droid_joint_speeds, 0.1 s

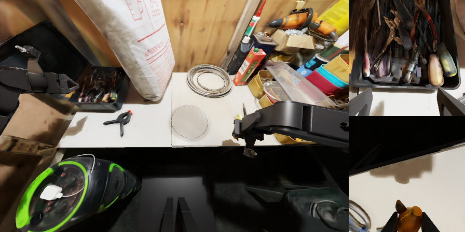R joints -48 58 76 -132 51 89 -15, 369 -277 78, 8 -5 -100, 31 95 -2, 24. L joints 6 -60 3 106 59 13 -65, 544 458 219, 67 0 -74, 1 -100 0, 67. Torso joints 48. Base. Camera 220 26 512, 51 -3 -86, -2 -100 2

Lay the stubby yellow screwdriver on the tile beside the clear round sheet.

[-0.42, -0.62, 0.07, 0.81, -3.74, -0.05, 3.67, 1.00, 0.00, 0.00, 0.00, 0.00, 0.00, 0.00, 0.00, 0.32, 0.000, 0.000, 0.000, 0.00]
